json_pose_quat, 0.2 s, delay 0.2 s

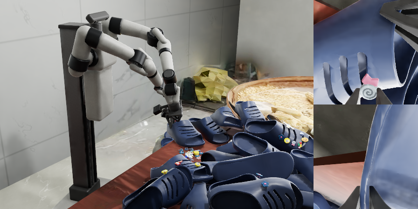R 371 76 59, 16 -58 -80, 75 59 -29, 7. L 422 24 130, 4 49 -87, -30 84 46, 13. Camera 934 -1642 844, -33 88 -34, 94 35 0
{"right": {"position": [0.371, 0.076, 0.059], "rotation": [0.199, 0.375, 0.870, -0.250], "gripper": 0.007}, "left": {"position": [0.422, 0.024, 0.130], "rotation": [0.059, -0.140, 0.957, 0.248], "gripper": 0.013}}

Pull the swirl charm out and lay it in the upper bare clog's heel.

{"right": {"rotation": [0.199, 0.375, 0.870, -0.249], "gripper": 0.000}, "left": {"position": [0.487, 0.090, 0.158], "rotation": [0.085, -0.208, 0.960, 0.169], "gripper": 0.000}}
